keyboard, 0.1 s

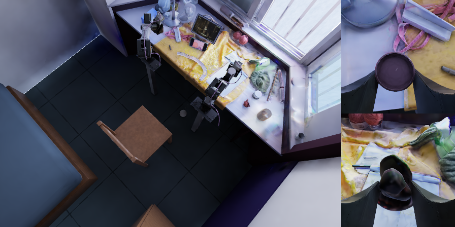R 529 1518 849, 59 18 79, 80 1 -60, 49. L -90 1531 1233, 64 56 53, 62 2 -78, 50. Camera 1650, 0 96 29, 100 0 0

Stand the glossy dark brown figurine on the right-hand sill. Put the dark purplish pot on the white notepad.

R> d11 r1 s5 e1 x43 L> d11 s8 e1 x42
